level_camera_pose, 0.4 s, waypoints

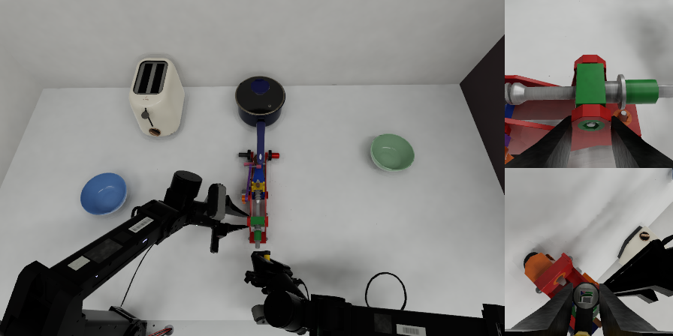R 6 715 112, -50 49 71, -69 -73 2, 20. L -27 714 200, 88 47 -2, -3 0 -100, 26. Camera 805, -1 90 44, 100 1 0
R502679278450549571431427502020 L493678300588547498497500400026

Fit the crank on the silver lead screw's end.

R501678278449549571432427502000 L493679299588548497497500400000
